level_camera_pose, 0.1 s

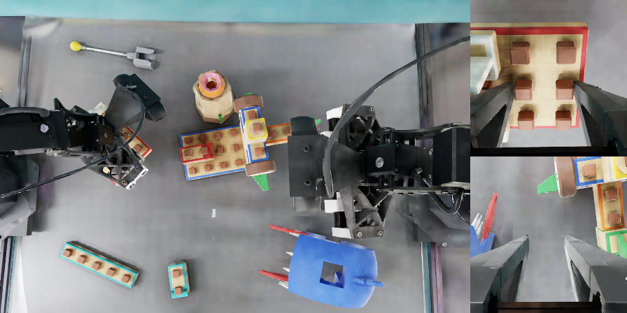R 114 475 32, -35 94 0, -2 -1 100, 27. L -215 631 81, -1 100 -1, 73 1 -68, 45. Camera 721, 0 99 12, 100 0 0
R528619258465594500498499600027 L446658270499600499573501432045

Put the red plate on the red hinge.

R534619250462592502501498600027 L453655270500600500581500442000
